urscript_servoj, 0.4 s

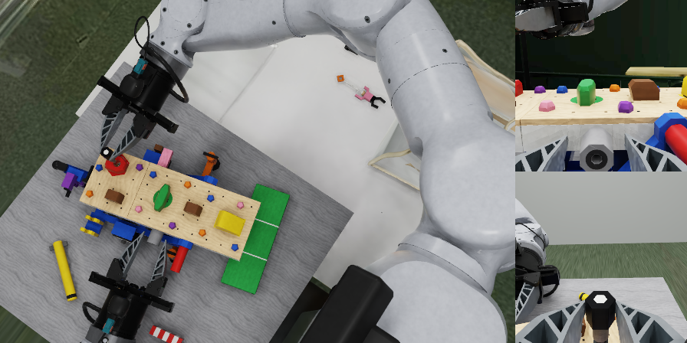R joints -21 -49 -16 -58 77 -26 63, 457 -56 316, 0 97 -25, 100 -1 -3, 18. L joints 72 -47 -27 -73 -47 -40 -43, 334 18 225, 24 -97 1, -97 -24 0, 37. Camera 124 22 1240, 13 -19 -97, -83 -56 0
servoj([-0.3694, -0.8624, -0.2747, -1.0159, 1.3413, -0.4539, 1.0999]) # right
rq_move(198) # right
servoj([1.2636, -0.8216, -0.4738, -1.2769, -0.8148, -0.6903, -0.7574]) # left
rq_move(135) # left

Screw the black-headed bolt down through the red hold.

rq_move(255) # right
servoj([1.2661, -0.8205, -0.4739, -1.2787, -0.8133, -0.6907, -0.7520]) # left
rq_move(255) # left
